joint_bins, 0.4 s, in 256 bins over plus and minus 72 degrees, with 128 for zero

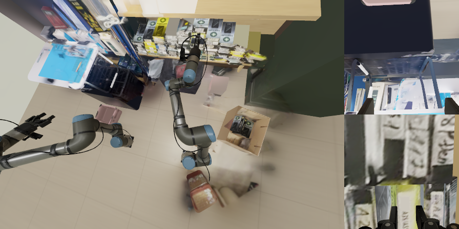R joints -67 -124 -55 -2 65 -90, 897 -262 632, 100 0 1, -1 0 100, 26. L joints 31 -81 -68 -160 44 -40, 155 755 577, 83 1 -56, 1 100 3, 87. Camera 244 -306 1184, 17 17 -97, 23 -97 -13

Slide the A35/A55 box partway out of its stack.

128 126 128 136 128 126 75 128 128 128 128 128 128 253
